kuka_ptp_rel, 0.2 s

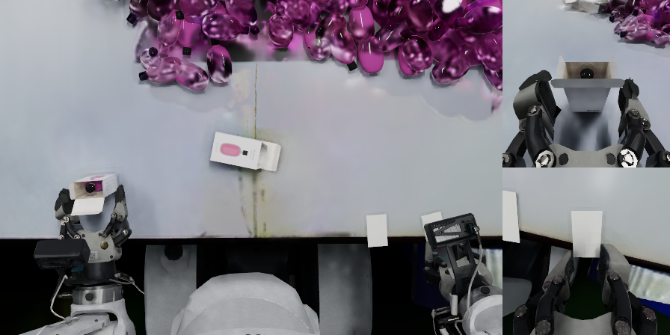R joints -150 -90 114 -136 -79 -29 46, 95 -315 12, 36 10 -93, 25 -97 -1, 30. L joints 97 -37 -13 -105 6 49 79, 197 260 56, 98 7 -21, 7 -100 1, 75. Camera 328 -5 863, -12 1 -99, -1 -100 -1

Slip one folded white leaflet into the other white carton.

R: PTP_REL {A1 1.31, A2 0.40, A3 0.04, A4 -0.65, A5 1.00, A6 0.28, A7 2.29}
R: GRIP(27.6)
L: PTP_REL {A1 3.01, A2 3.62, A3 -0.79, A4 -6.70, A5 0.23, A6 2.96, A7 1.57}
L: GRIP(75.0)
